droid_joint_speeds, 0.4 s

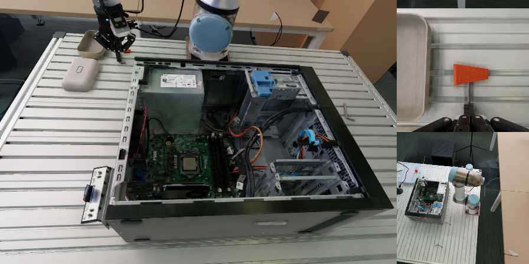R joints -10 -95 149 -144 -91 -100, 315 78 16, 0 0 -100, -100 0 0, 2. Camera 129 734 483, -12 -59 -80, -99 6 10

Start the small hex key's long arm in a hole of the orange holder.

[-0.06, -0.01, 0.01, 0.00, 0.00, -0.06, 1.00]
